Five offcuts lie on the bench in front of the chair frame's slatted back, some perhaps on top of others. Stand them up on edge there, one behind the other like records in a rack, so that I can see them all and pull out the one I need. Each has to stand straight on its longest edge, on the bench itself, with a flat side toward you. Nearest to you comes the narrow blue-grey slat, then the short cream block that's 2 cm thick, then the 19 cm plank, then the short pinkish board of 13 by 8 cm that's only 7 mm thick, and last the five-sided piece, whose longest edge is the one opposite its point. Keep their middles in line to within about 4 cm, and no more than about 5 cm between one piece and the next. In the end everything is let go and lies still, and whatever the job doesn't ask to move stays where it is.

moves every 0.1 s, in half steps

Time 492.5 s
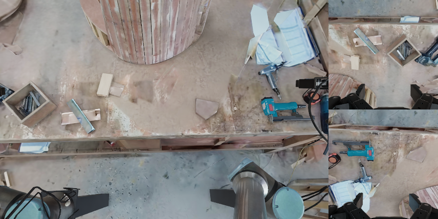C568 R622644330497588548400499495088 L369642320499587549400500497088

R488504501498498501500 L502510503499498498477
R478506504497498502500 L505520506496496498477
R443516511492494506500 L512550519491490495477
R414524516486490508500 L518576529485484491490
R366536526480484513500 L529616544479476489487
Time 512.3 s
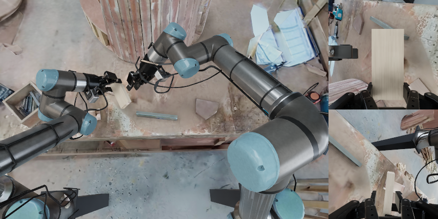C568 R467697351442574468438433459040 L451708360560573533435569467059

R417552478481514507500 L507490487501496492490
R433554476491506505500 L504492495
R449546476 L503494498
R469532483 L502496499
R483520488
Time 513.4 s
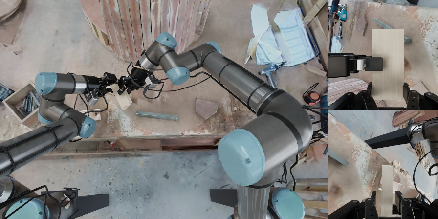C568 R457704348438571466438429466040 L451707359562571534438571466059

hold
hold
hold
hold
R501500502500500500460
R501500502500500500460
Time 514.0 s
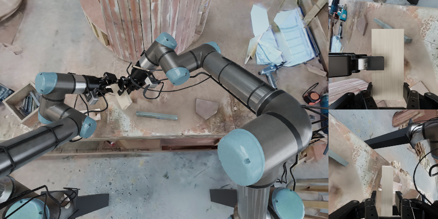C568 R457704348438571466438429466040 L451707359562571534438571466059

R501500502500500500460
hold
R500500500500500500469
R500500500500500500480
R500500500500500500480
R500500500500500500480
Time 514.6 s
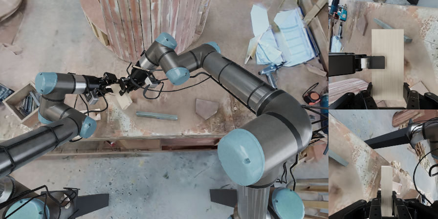C568 R457704348438571466438429466021 L451707359562571534438571466059

L500500500500500500530
L500500500500500500530
L500500500500500500530
L500500500500500500530
L500500500500500500529
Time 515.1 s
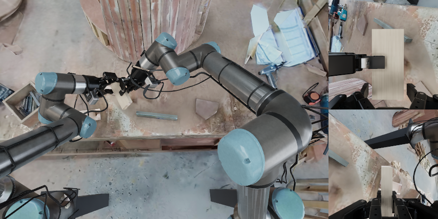C568 R457704348438571466438429466021 L451707359562571534438571466076

L500500500500500500512
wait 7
L492492496
L485484491
L468464482
L452446474
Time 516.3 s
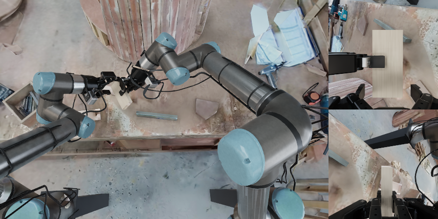C568 R457704348438571466438429466021 L450706359562571534438571466088

R503500500502498499490 L433458466487490503500
R507502499503498498490 L421476463476482506500
R534516499523484490490 L389510452454460513500
R562528498539470482490 L360538444436442519500
R602548495561446471490 L329562433424420526500
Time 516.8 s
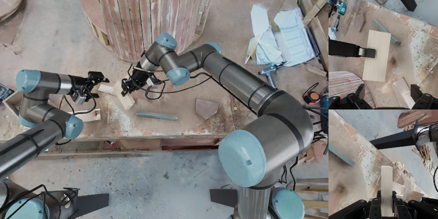C568 R460706348441574467438432460021 L438702353556577531440563451088

R632562491578428460490 L307576424417406534500
R657572490583410451490 L294584417418394541500
R671576492586398444490 L287588414421386546500
R671574492575394440490 L291600416431384548500
R666570493566394439490 L296612420439386552500
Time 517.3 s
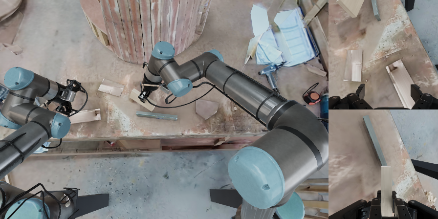C568 R481717346472595484454472416021 L409715342526595515470523407088

R632554494548414448490 L331616431454404545500
R600538496535434457490 L362622442465420540500
R564522498522458473490 L407594461478446527500
R537510499512476483490 L442568474486466518500
R519504498507488492490 L468540484493482511500
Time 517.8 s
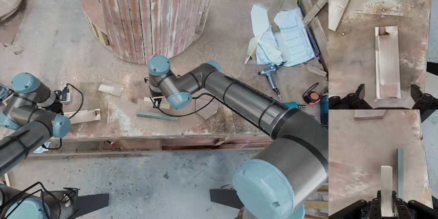C568 R497724346498600499485499401021 L387731334502600501511501401088

R509500498502494496490 L484522492496492505500
R504498499 L492512496
L496506498
L499504498
hold
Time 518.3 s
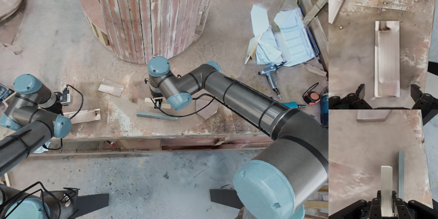C568 R499724346500600500488500401021 L385734333500600500514500401088

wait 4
R498514501 L499512498
R498528501 L498526497
R498552501 L498548497
R500578497 L499566498
R500582497 L499570498
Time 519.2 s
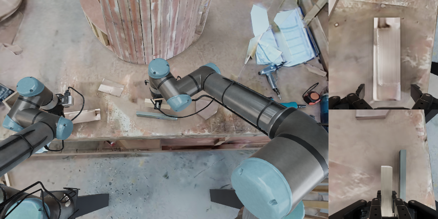C568 R498729346500600500488500401021 L385739333500600500514500401088

R500580497 L499568498
R500560497 L500550500
R500540497 L500532500
R500526497 L498518501
R500516497 L498508501
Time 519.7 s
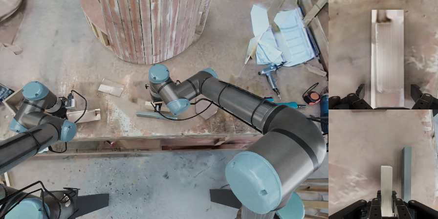C568 R498736346500600500488500401021 L385746332500600500514500401088

R500510497 L500504500
R500508497
R500506497
R502504499
hold
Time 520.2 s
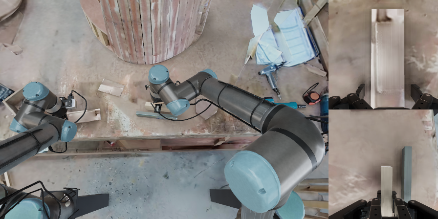C568 R498737346500600500488500401021 L385747332500600500514500401088

hold
hold
hold
R500500500500500500516 L500498500500498500460
R500500500500500500516 L500498500500498500460
R500500500500500500516 L500500500500498500460
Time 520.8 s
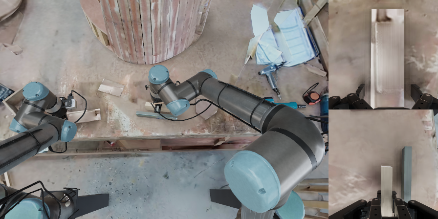C568 R498737346500600500488500401021 L385747332500600500515500401083

R500500500500500500516
R500500500500500500516 L500500503500500500460
L498500501500500500460
L498500501500500500460
L500500500500500500460
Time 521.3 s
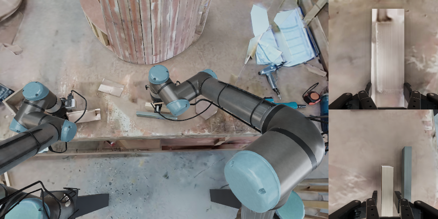C568 R498737346500600500488500401037 L385746332500600500515500401064

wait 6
R500484500 L500494500
R500468500 L500488500
R500440500 L500450500
R500412503 L501412502
R492404503501506504500 L505376504502502499490
R488402504498510507500 L509354505503504498490
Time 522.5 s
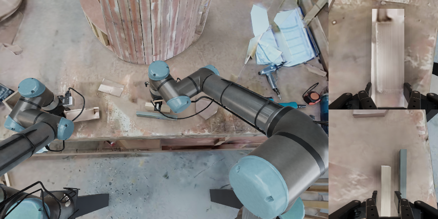C568 R498729345500600499487499401037 L385738332500600499515500401064

R466404508489530521500 L538368516509520488490
R445406514479546532500 L566388527513536480490
R417400521464568545500 L616410549526562468490
R397392524450584554500 L660424566537584459490
R382384528437594556500 L695430582553602454490
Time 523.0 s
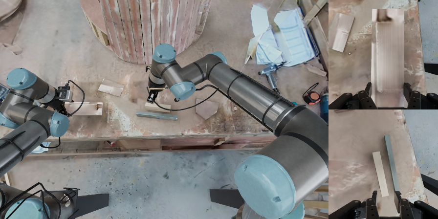C568 R489715347480597489463482409037 L397722338513599507492508401064

R375380531426600557500 L717432590563612451490
R378382531418596551500 L729432593576616454490
R380384532414588546500 L735434594584616458490
R404404526427570536500 L724436587587606463490
R426424522439552529500 L709440581588596467490
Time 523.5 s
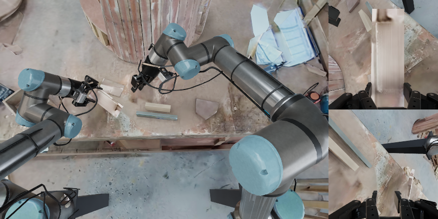C568 R473700351449581471439442446037 L428713351542587524450545426064

R447454513459534519500 L667452563574574475490
R461480505476520511500 L629460549559556482490
R453520488486510505500 L583474529540536489490
R439554474494504502500 L549484518524520494490
R436562469 L527490509512510496490
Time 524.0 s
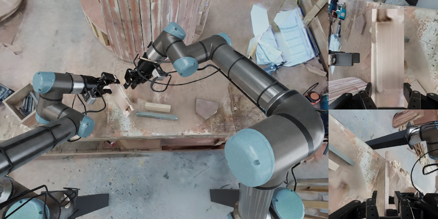C568 R465696352438571466438430465037 L449708359561572533438569464064

R440564468 L514494505506504498490
R459546476 L507496502
R472530484 L504498502
R485516491
R491508495
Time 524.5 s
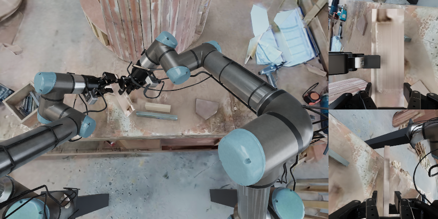C568 R458704348438571466438430466037 L451707359562571534438571467064

R495504496
R498502497
hold
hold
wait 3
R501500502500500500464
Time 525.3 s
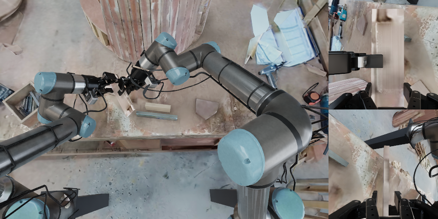C568 R457704347438571466438430466037 L451707360562571534438571467064

R501500502500500500464
R501500502500500500464
hold
R500500500500500500473
R500500500500500500487
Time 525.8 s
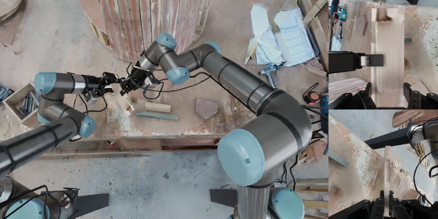C568 R457704347438571466438430466010 L451707359562571534438571467064

R498500501500500500491
R498500501500500500491
R498500501500500500491 L500498500500500500525
R498500501 L500498500500500500525
R500500500 L500498500500500500525
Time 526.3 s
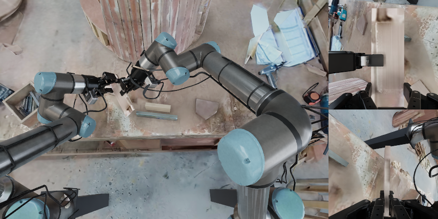C568 R457704348438571466438429466010 L450707360562571534438571467064

L500500500500500500525
L500500500500502500524
L500500500500500500507
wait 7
L494492495
L485484491
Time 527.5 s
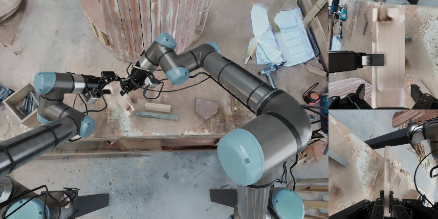C568 R457705347438571466438430466010 L450707360562571534438571467088

L468466482
L452450474
R504500502503500500491 L441470492483490508500
R507502502504498499491 L436494512469480516500
R535512509523484490491 L426538545444458533500
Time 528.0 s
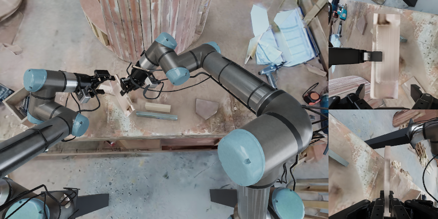C568 R457704347438571466438430465010 L445702358560573533437569463088

R561522516538470483491 L418572574427440546500
R602536525561446471491 L408606594420422560500
R634546530576428461491 L402632606414410569500
R658552534583410451491 L404652602425408570500
R672556539584398442491 L412664596435412570500
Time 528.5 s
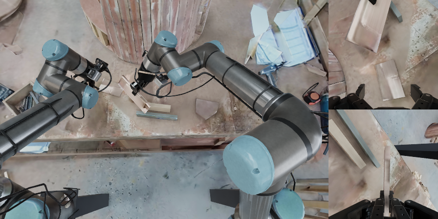C568 R473710351459588477444456429010 L431719372523596513449524418088

R672554539575394440491 L433640570454434555500
R666552538567394436491 L454612548471454540500
R633540531550414446491 L471574528482472526500
R602528525534434456491 L484544515491484515500
R565516515521458471491 L493524508496492508500
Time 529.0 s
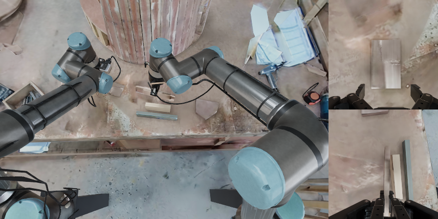C568 R495717356494600497480496402010 L424734380501600501468501405088

R537510509511476484491 L497512502
R518506504505488491491 L498506501
R508504501502494496491 L500504500
hold
hold
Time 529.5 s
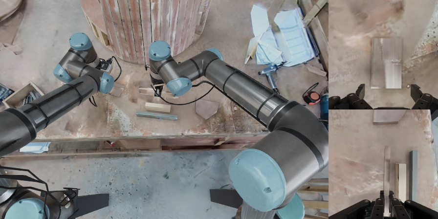C568 R499718357499600500487500401010 L423735380500600500469500405088

hold
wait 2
R500518500 L500512500
R500538500 L500526500
R498570501 L500550500
R500600500 L500570500
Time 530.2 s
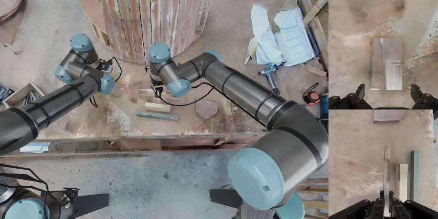C568 R499720357499600500488500401010 L423737380500600500469500405088

R500606500 L500572500
R500602500 L500570500
R500576500 L499552498
R500550500 L499534498
R500530500 L499520498
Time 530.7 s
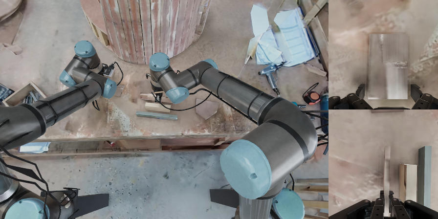C568 R499734357499600500488500401010 L424747380500600500469500405088

R500516500 L499510498
R500508500 L499506498
hold
hold
hold
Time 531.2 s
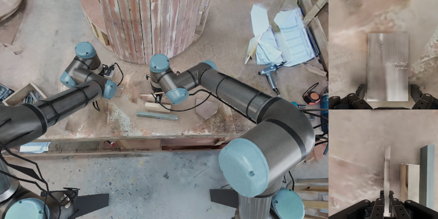C568 R499736357499600500488500401010 L423748380500600500469500405088

hold
hold
R500498497500500500520 L500498500499500498460
R500498497500500500520 L500498500499500498460
R500498497500500500520 L500498500500500500460
R500498497500500500520
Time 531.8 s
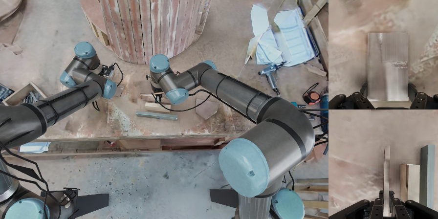C568 R499737357499600500487500401021 L423748380500600500469500405077

R500498497500500500517 L500498503500500500460
R500494500 L500498503500500500460
R500494500 L501498502500500500460
R500494500 L501498502500500500460
R500494500
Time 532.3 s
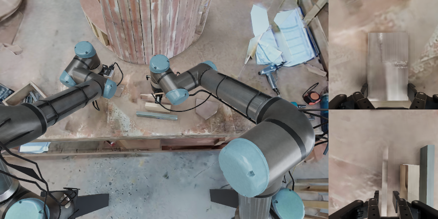C568 R499737357499600500487500401030 L423748380500600500469500405076

R500494500
hold
hold
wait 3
R498486501 L500496500
R498470501 L500490500
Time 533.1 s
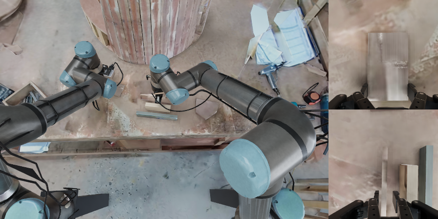C568 R499736357499600500488500401030 L423748380500600500469500405076

R498442501 L500450500
R498418501 L500412500
R494408499497506502500 L503376498502502499490
R489406499495510506500 L506352495502506496490
R461406495484532522500 L528360478513524480490
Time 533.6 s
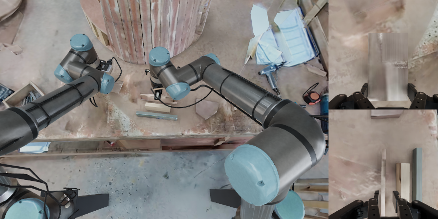C568 R498724357498600499486499401030 L424735380501600500468500405076

R438406492474552535500 L551376461523540464490
R409400490457576549500 L579392436542564447490
R388392486443594557500 L602406419558580435490
R374384484427602559500 L616412405576590431490
R367378484415606560500 L624412396587594430490
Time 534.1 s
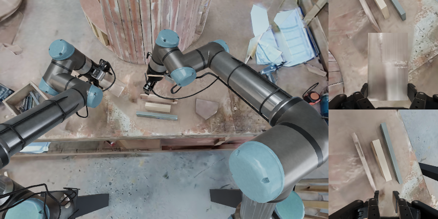C568 R484709355470594483453470417030 L436719371530594517444532424076

R373386487412596553500 L612420403585582440490
R385396488413586544500 L598428411579570449490
R401436486432562533500 L568448435559548465490
R413476482449542522500 L541466455538532478490
R416522474470524513500 L522480473523518487490
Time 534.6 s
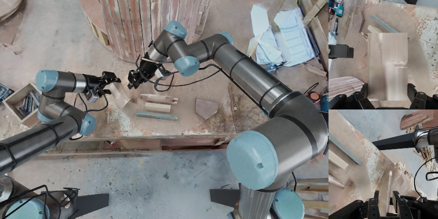C568 R467697352441574468438433459030 L449710360560573533437568462076

R416556466482514506500 L512490486512510493490
R433558469491506505500 L505494494506504498490
R452552474494504502500 L502498496
R472534484
R484522489
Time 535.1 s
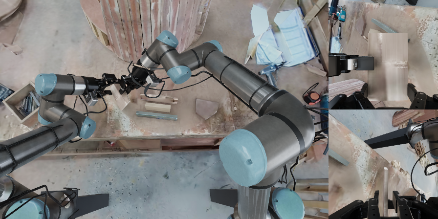C568 R458703348438571466438429466030 L450709359562571534437571467076

R492514496
R496510498
R499508498
R499506498
R499506498
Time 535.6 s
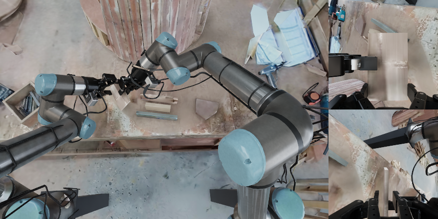C568 R457704348438571466438429466030 L450709358562571534437570467076

R500504500
hold
hold
hold
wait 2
R500498500502500499471
